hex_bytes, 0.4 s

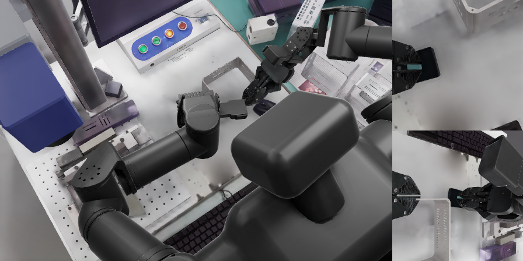R 142 1021 509, -57 71 -41, -58 1 82, 3. L 5 1089 415, 0 100 0, 17 0 -99, 10. Camera 1117, 0 93 38, 100 0 0

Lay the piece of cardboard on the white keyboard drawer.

800800800800800800FFF78885672E8008038E9CA2
